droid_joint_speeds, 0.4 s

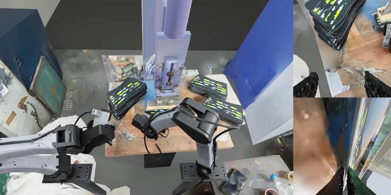R joints 56 109 49 -29 59 -18, 278 -156 24, 72 -47 -51, 56 -3 83, 7. L joints -75 55 40 -44 -41 -47, 168 122 149, 73 -20 -65, -28 -96 -1, 58. Camera -176 -43 853, 57 -1 -82, -1 -100 0

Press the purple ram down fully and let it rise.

[-0.09, 0.04, 0.02, 0.16, -0.01, -0.17, 0.92, 0.00, 0.00, 0.00, 0.00, 0.00, 0.00, 0.39]
